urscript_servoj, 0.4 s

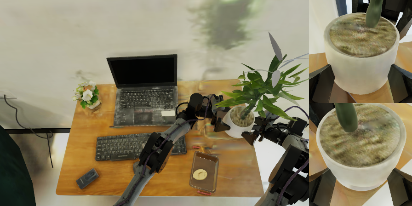R joints -32 124 75 -18 -77 -64, 437 -318 69, 59 78 -20, 79 -61 -3, 83. L joints -33 163 130 32 66 0, 466 -251 77, -15 -99 -1, -99 15 2, 87. Camera -1 -3 1019, 50 10 -86, 6 -99 -8
servoj([-0.5575, 2.1579, 1.3154, -0.3189, -1.3466, -1.1255]) # right
rq_move(11) # right
servoj([-0.5691, 2.8530, 2.2632, 0.5662, 1.1535, 0.0008]) # left
rq_move(1) # left

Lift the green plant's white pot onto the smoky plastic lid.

servoj([-0.5304, 2.1379, 1.4108, -0.4699, -1.4239, -1.1987]) # right
rq_move(18) # right
servoj([-0.6062, 2.8317, 2.3186, 0.5347, 1.1743, -0.0016]) # left
rq_move(7) # left
